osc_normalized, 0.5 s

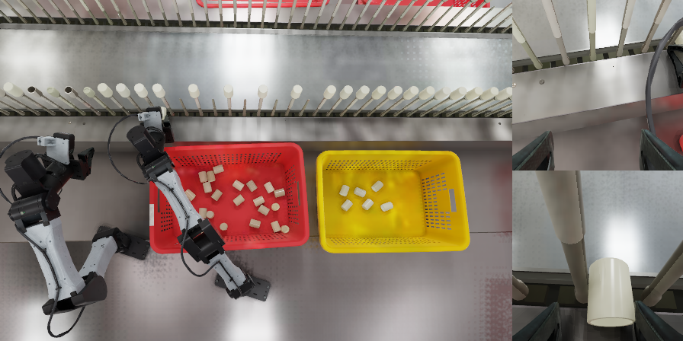R 449 222 64, 79 34 -51, 40 -92 1, 47. L 257 353 191, 75 12 -65, 17 -99 1, 56. Camera 202 -146 1081, 18 0 -98, 32 -95 6

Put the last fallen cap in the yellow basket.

[0.000, -0.001, 0.002, 0.000, 0.000, 0.000, 0.05, 0.000, 0.000, 0.000, 0.000, 0.000, 0.000, -0.15]
